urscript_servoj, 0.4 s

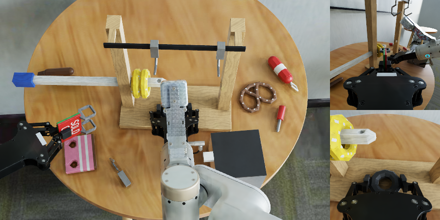R joints 45 7 -79 -65 70 3 -53, 573 13 28, 85 4 -52, 5 -100 0, 53. L joints -33 61 67 -77 -65 -28 -36, 479 200 140, 57 -80 -17, -81 -58 4, 6. Camera 150 3 877, 45 3 -89, 2 -100 -2
servoj([0.7816, 0.1152, -1.3727, -1.1309, 1.2166, 0.0501, -0.9237]) # right
rq_move(59) # right
servoj([-0.5794, 1.0725, 1.1744, -1.3424, -1.1282, -0.4888, -0.6252]) # left
rq_move(234) # left

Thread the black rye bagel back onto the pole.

servoj([0.7836, 0.1367, -1.3591, -1.1852, 1.2297, 0.0615, -0.9519]) # right
rq_move(99) # right
rq_move(255) # left
